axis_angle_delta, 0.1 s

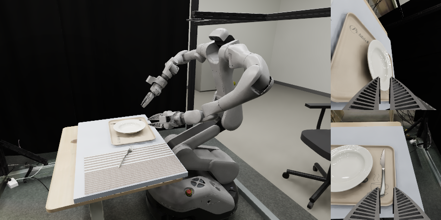R 424 -264 122, 64 -2 -77, -3 -100 0, 27. L 458 22 106, 55 -77 -32, -6 -42 91, 19. Camera 777 1157 611, -32 -88 -34, -94 34 0

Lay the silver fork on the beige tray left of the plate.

right position: 0.0 0.0 0.0; gripper: 2.8
left position: 1.6 1.6 0.7; rotation: 0.45 -0.61 -0.65 15.5; gripper: 2.1
